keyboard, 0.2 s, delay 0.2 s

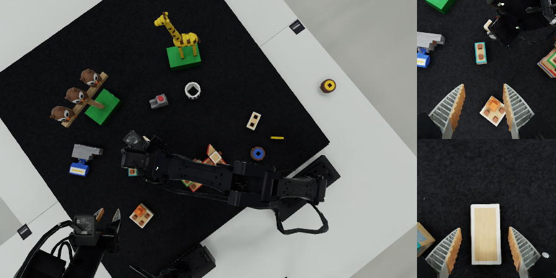R -222 804 20, -41 86 31, 66 5 75, 51. L -262 585 -168, 2 82 57, 100 2 -5, 41. Camera 833, 0 100 6, 100 0 0

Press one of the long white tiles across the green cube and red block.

L> x1
